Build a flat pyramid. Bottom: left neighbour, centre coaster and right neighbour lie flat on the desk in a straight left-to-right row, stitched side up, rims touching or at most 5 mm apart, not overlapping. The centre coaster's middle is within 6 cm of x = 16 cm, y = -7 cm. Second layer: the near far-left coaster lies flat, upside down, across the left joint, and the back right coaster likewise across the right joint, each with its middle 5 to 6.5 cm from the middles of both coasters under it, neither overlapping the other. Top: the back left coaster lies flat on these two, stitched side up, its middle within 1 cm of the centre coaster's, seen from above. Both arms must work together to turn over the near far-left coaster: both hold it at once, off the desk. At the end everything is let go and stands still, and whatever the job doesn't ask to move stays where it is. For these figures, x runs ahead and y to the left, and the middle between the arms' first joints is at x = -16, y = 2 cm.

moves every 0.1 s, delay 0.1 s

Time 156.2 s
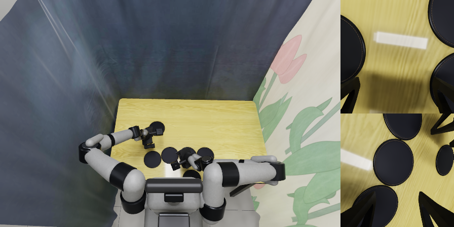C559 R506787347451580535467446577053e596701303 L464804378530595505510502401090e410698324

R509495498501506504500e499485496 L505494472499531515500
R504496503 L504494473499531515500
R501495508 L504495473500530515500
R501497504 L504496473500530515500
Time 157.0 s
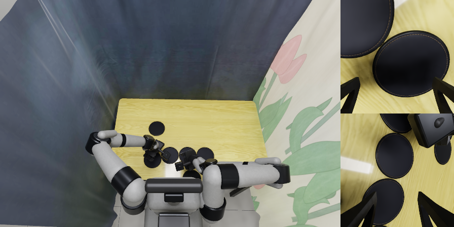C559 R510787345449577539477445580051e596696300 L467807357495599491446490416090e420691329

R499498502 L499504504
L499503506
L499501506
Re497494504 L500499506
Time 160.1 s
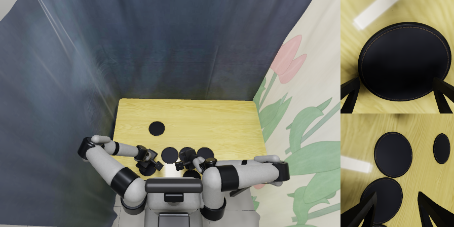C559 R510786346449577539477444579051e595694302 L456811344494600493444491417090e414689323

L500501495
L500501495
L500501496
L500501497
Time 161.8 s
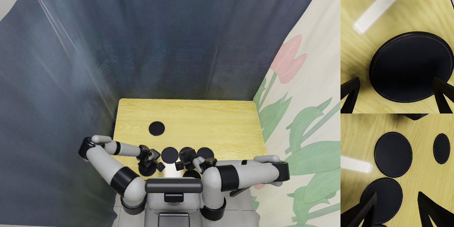C559 R510786346449577539477444579051e595694302 L460810344492599492437489423090e414690324

L493503492
L487502487499500501500
L480499479497500503500
L478497475495501504500e487495484
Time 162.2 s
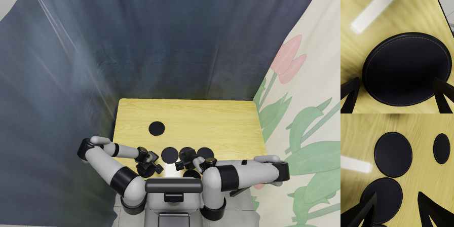C559 R510786346449577539477444579051e595694302 L456811340491599490437487423090e412690322

L478498477497501503500e485496481
L482500481
L490500486
L493500490
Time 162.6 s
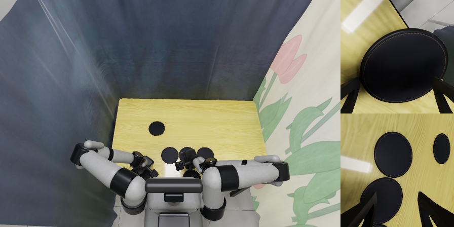C559 R510786346449577539477444579051e595694302 L448810331487598486438481424090e408689317

L495500495e491502488
L495500495e489503486
L496501493
L499501496
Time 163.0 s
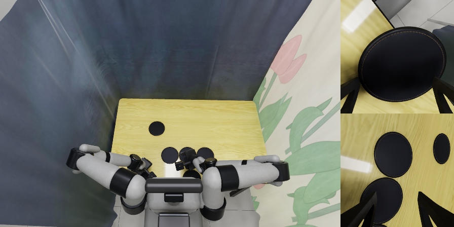C559 R510786346449577539477444579051e595694302 L446810329487598488438482424090e405689313

hold
hold
L504499502
L507498506
L508490512500499498500
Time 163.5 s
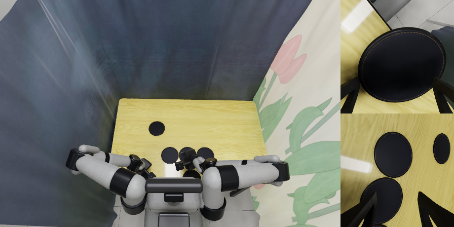C559 R510786346449577539477444579051e595694302 L446810329487598487438482424090e405689312

L507483514500497497500
R492503495500497501500 L505473527500492494500e493488484
R484505491501495502500e493505515 L502467541501488492500e492487482
R469510482502491503500e489516525 L501469550501485490490
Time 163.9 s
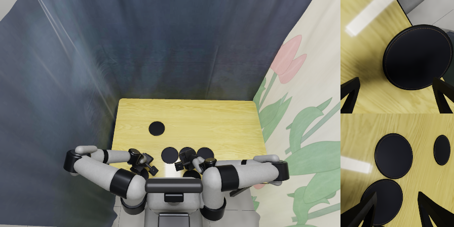C559 R508787345448576539476443579051e594695303 L450802337495599486442486420090e404686310

R458513478504488504500 L500475549499485489490
R449514476505485505500 L500477554500484489486
R447519469503485505500 L503479552500485489491
R445519467503485506500 L504482546499486490487
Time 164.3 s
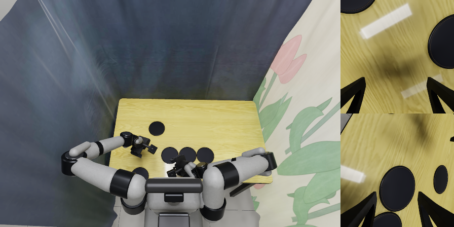C559 R492792337438571533466438570051e589706315 L451791359514598488459495409073e403685309

R445518467503485507500 L503483544499487491493
R445518467503484506500e473551514 L506488531499492493493
R445517468504485506500e472550509 L505493520499495495500
R451516471502487505500 L504498507499498497500
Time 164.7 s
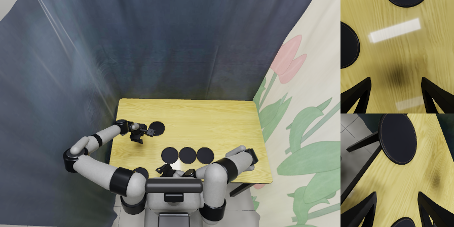C559 R471799325427564522457431558051e578723324 L452784376526596492474499404061e403686312

R456514474502488504500 L503501501
R469509482502491503500 L502500501
R479505486501494502500
R491502494e497510497
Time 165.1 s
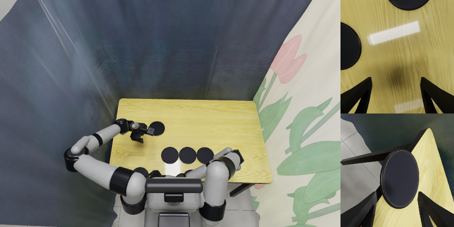C559 R456804317421559514453426549051e568735327 L452784376527596491475498403060e403687313

R497502497e501506496
R499500498
hold
R502501501
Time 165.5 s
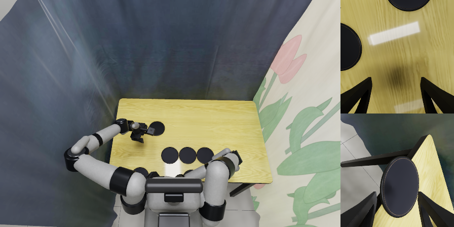C559 R454804315420559512452426547051e567737326 L452784376527596491475498403060e404687313

R502502501
hold
hold
hold
